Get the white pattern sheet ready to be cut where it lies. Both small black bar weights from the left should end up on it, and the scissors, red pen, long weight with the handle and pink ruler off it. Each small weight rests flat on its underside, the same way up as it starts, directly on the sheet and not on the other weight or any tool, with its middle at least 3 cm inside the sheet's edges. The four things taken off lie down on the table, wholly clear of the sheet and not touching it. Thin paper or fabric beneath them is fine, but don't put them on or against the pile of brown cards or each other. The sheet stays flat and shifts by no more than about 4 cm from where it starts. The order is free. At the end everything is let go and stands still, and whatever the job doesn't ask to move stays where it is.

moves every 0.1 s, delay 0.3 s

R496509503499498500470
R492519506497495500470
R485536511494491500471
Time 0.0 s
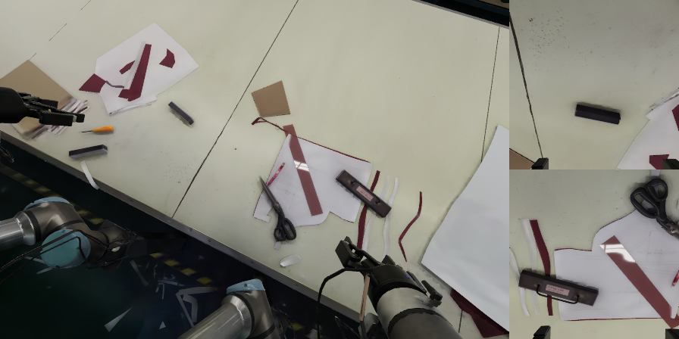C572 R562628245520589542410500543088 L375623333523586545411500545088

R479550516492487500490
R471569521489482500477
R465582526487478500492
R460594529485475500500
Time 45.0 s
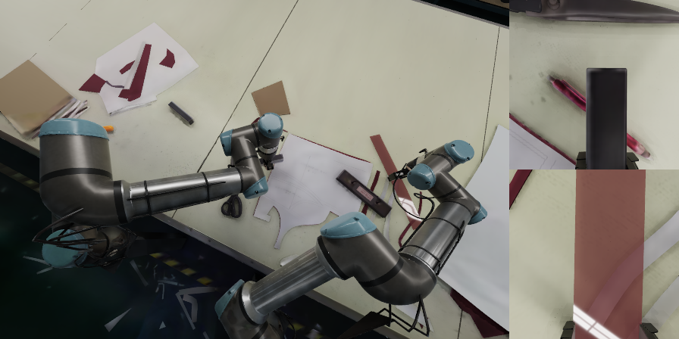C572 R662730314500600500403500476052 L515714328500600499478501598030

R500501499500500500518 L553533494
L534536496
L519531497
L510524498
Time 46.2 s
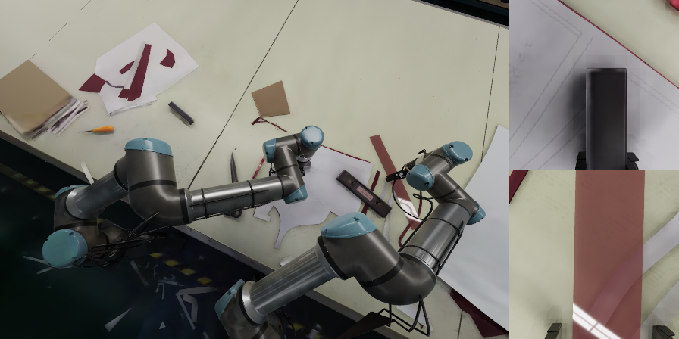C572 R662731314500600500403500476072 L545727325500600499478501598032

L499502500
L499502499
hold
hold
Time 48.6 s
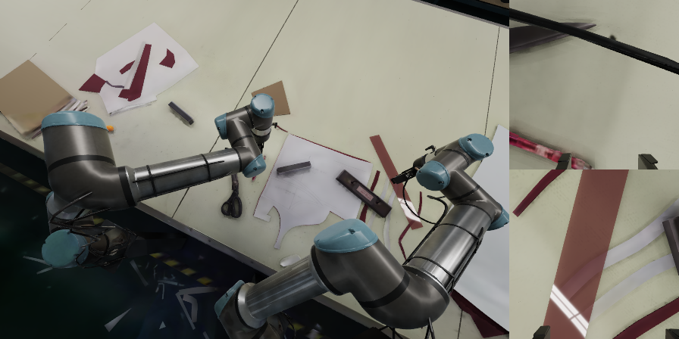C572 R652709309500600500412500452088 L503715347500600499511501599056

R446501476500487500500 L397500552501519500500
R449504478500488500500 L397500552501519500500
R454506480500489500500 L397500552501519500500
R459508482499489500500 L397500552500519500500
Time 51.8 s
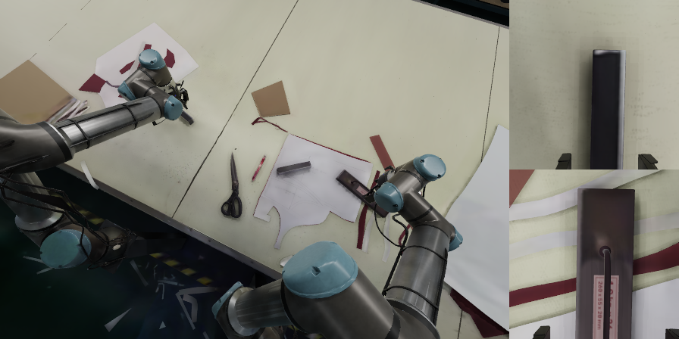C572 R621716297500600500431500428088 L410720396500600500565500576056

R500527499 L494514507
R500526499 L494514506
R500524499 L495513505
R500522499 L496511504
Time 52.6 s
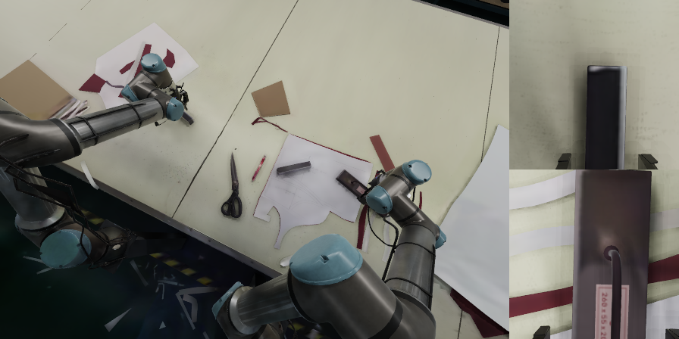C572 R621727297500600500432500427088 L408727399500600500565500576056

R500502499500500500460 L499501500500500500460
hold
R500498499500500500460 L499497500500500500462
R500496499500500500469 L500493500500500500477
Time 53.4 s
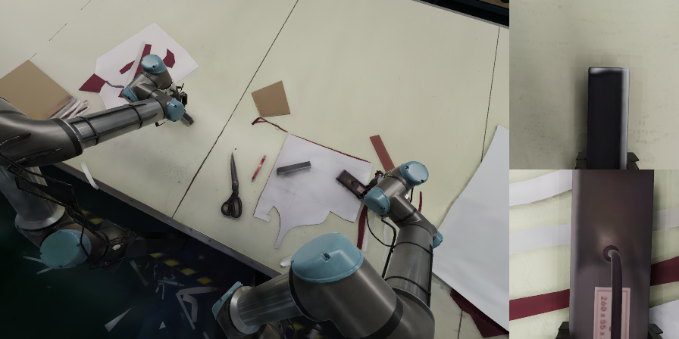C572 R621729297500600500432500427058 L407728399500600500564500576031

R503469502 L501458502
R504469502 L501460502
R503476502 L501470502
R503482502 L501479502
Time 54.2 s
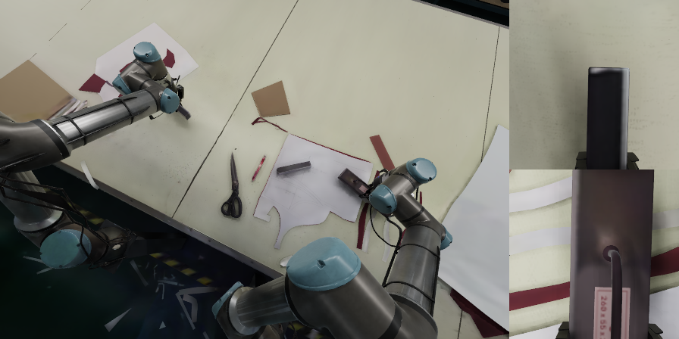C572 R620722296499600499432499427058 L407715399500600499564501576031

R502495501
R502497501
R501499500
L500502500
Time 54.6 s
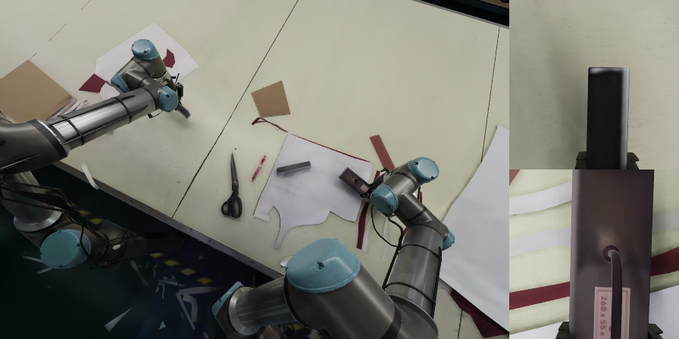C572 R621720296500600499432499427058 L407713399500600500564500576031

L500502500
R499502499 L500502500
R499502499 L500502500
R502502493500503500490 L506502494
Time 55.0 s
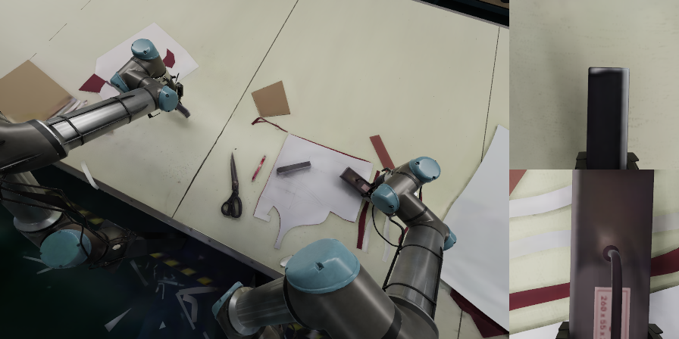C572 R622719297500600500432500427058 L407713400500600500564500576031

R506502486500505500490 L512502489499498500490
R511502475500510500490 L523502480499496500490
R516501465500514500490 L533501473500494500490
R522500454500518500490 L546499464500492500490
R527500444500522500490 L555498456500491500490
R532501435500523500490 L567498447500489500490
R535502427500524500490 L575498439500488500490
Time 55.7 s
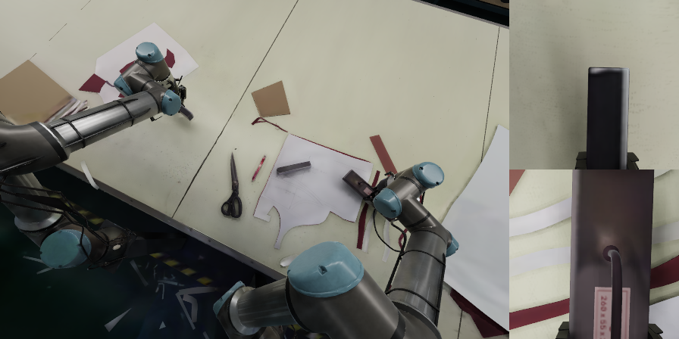C572 R624720291500600500427500432058 L412714396500600499562500578031

R536505424500526500490 L582498434500487500490
R537508423500527500490 L586498430500486500490
R532513433500529500490 L589498429500486500490
R527518442500530500490 L590498428500485500490
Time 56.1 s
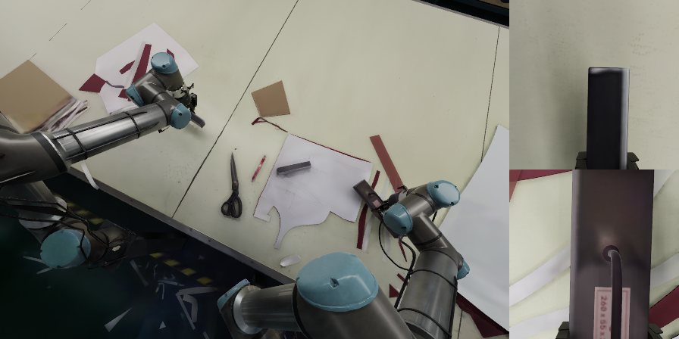C572 R631720277500600500415500447058 L427713384500600499556501583031

R519521459500527500490 L590498427500485500490
R512523472500523500490 L590498427500485500490
R506523484500516501490 L590498426500485500490
R503522491500510501490 L591499427500485500490
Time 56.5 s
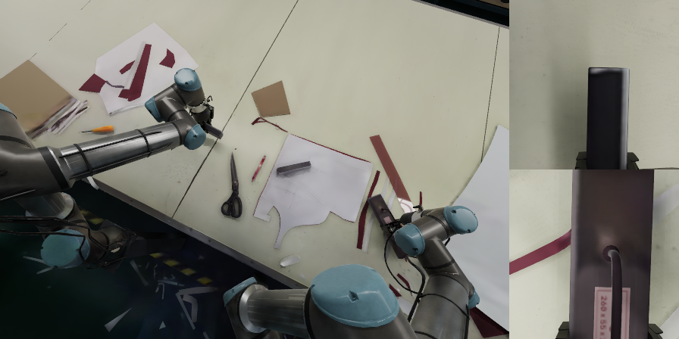C572 R639722260500600500405500468058 L448713367500600499545501589031

R501517496500506501490 L590500426500485500490
R500512498 L591500426500485500490
R499508499500501500530 L590499426500485500490
R499506499500501500530 L590499427500485500490
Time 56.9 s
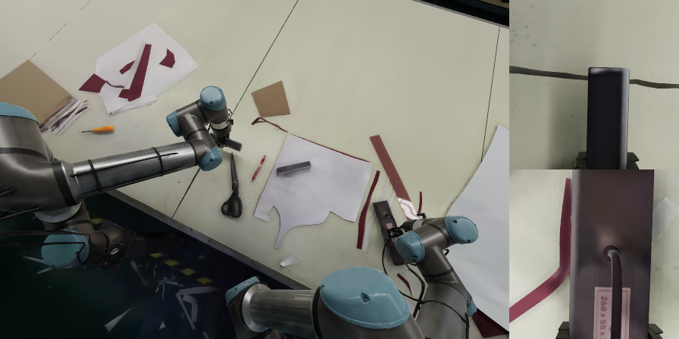C572 R642727255500600500402500483058 L470713350500600500534500594031

R499504500500500500530 L590499427500485500490
R499503500500500500530 L590500427500486500490
R499496500500500500529 L591500427500486500490
R498490499500500501513 L590501426500487500490
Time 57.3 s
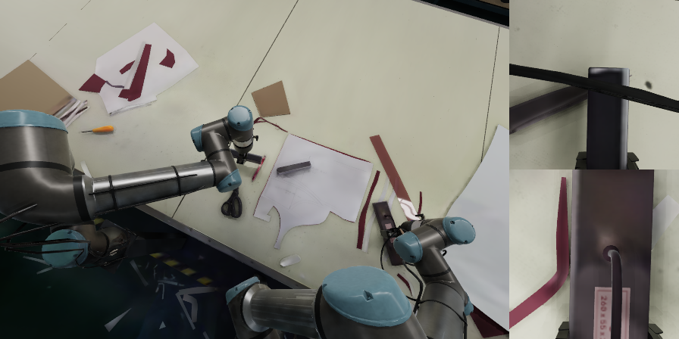C572 R642729254500600500401500484059 L492713332500600500522500598031

R498478499 L586506430500487501490
R498465499 L582510433500487501490
R499449500 L570519442500487501490
R499436500 L560526451500487500490
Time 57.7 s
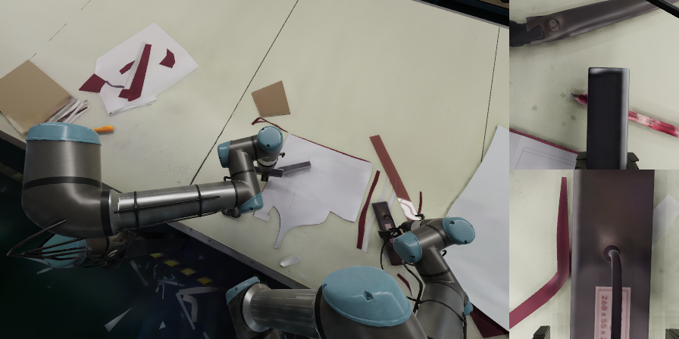C572 R642729254500600500401500485088 L514713315500600500510500599031

R492428495 L542532465500488500490
R485424490 L528535477500490500490
R479430486 L516530486500493500490
R474438483 L509524493500495500490
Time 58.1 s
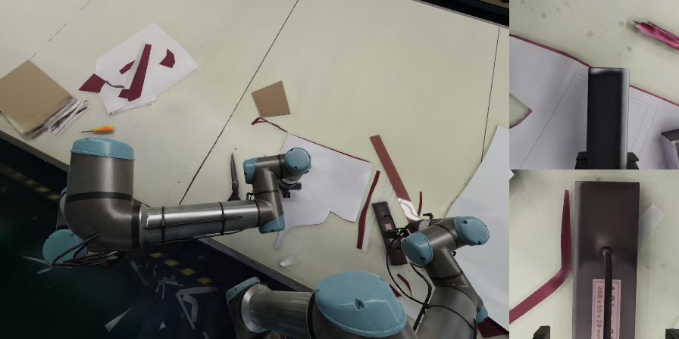C572 R642718254500600500401500485088 L532717300500600500500500600031

R475451484 L505516496
R476462485 L503510498
R482475489 L501505499500499500525
R488485493 L501503499500500500525
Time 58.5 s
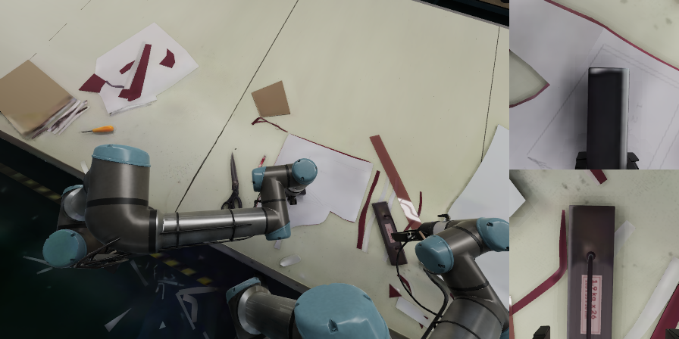C572 R638701252500600500401500485088 L537725296500600500493500600031

R493492496 L500501500500500500525
R496496498 L500500500500500500525
R497498499 L499499500500500500523
R498499499 L499500500500500500508
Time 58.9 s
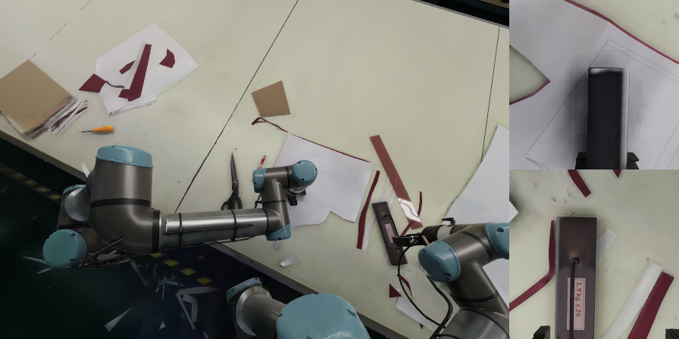C572 R633694249500600500401500485088 L537727296500600500492500600032

hold
hold
hold
hold
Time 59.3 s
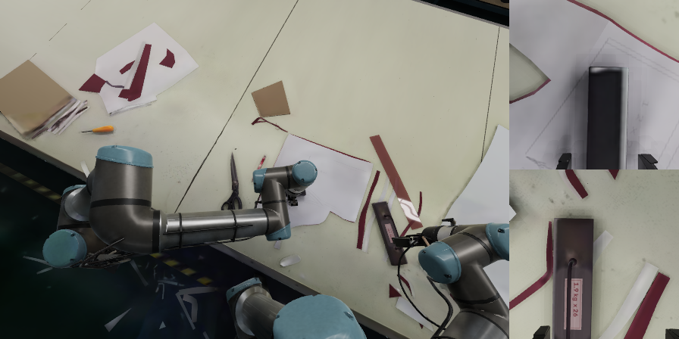C572 R632694248500600500401500485088 L537727296500600500492500600056

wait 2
L500492500
L500485500
L500472500
L499460500
L492447498500500500532
L484438495500500500532
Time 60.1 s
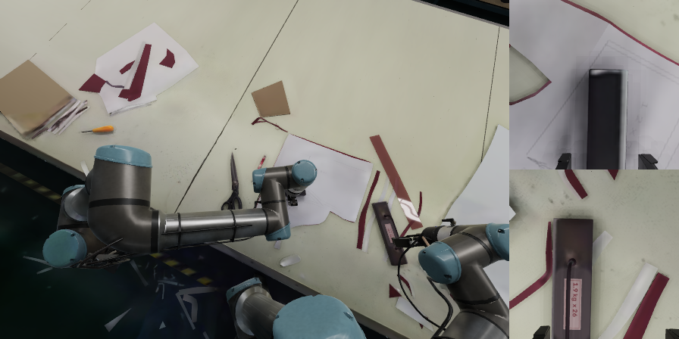C572 R632694248500600500401500484088 L537725296500600500492500600056

L476438493500500500532
L471442491500500500532
L471454491500500501521
L473463492500500501507
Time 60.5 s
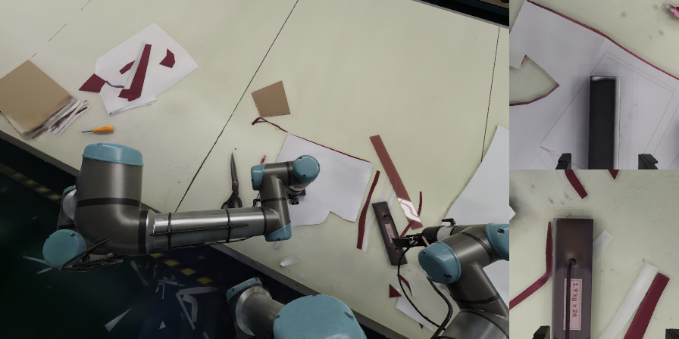C572 R632694248500600500401500484088 L535714295500600500492500600061

L480476494
L487486496
L493493498
L496497499
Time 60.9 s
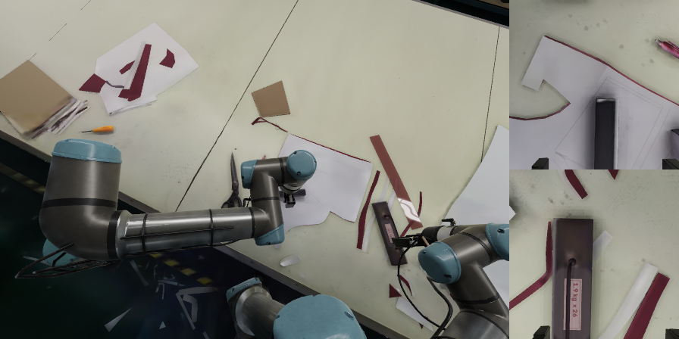C572 R632694248500600500401500485088 L529701293500600500492500600088

L498499500
hold
hold
hold
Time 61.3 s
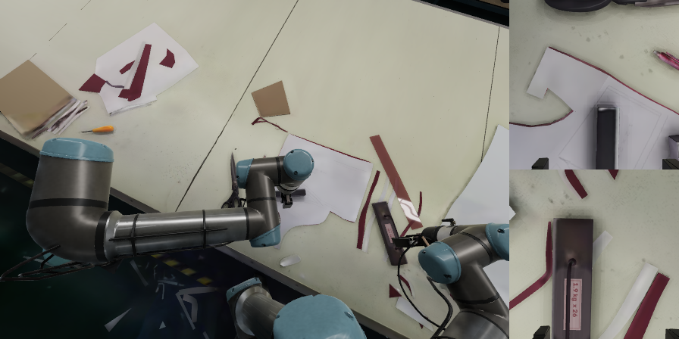C572 R632694248500600500401500485088 L526699293500600500492500600088

hold
hold
hold
hold
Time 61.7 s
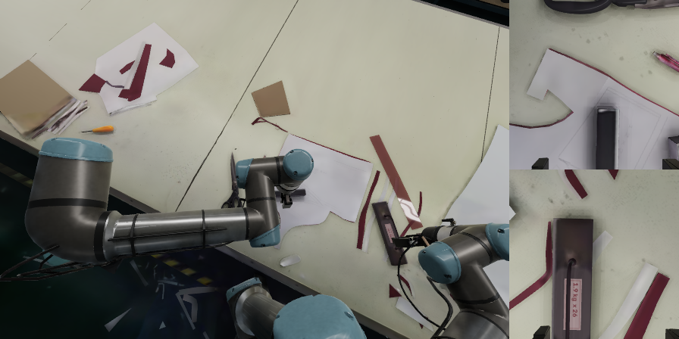C572 R632694248500600500401500485088 L526699293499600500492500600088

hold
hold
hold
hold
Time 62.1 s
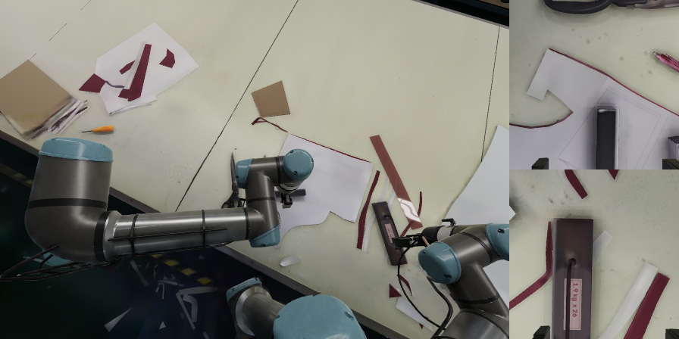C572 R632694248500600500401500485088 L526699293499600500492500600088

hold
hold
hold
hold
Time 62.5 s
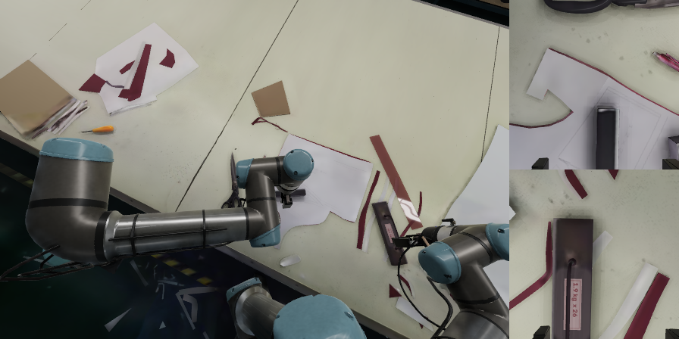C572 R632694248500600500401500485088 L526699293499600500492500600088

done
